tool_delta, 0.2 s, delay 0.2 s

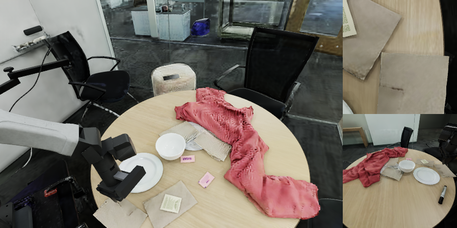R -225 608 333, 23 95 -22, -51 -7 -86, 27. Camera 689, -5 63 77, 100 8 0

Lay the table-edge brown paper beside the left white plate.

R502477496506499503499
